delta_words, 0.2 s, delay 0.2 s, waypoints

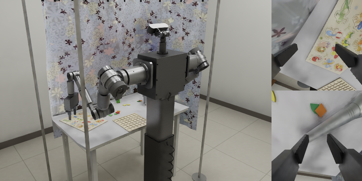R 83 782 2044, 0 100 -2, 56 1 83, 34. L -460 768 1569, -3 100 1, 16 0 99, 80. Camera 868, 0 34 94, 100 0 0

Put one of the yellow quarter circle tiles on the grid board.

R left 105 up 2 near 5 ccw 35 tipleft 1 open 1 L right 0 tipaway 0
